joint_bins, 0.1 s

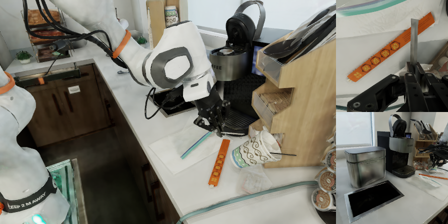R joints -20 2 9 -138 -21 158 93, 554 -114 102, 27 -18 -94, 96 8 26, 9. Camera 204 -545 500, 34 80 -50, 90 -43 -9

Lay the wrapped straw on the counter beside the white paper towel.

127 123 125 124 161 114 99 23
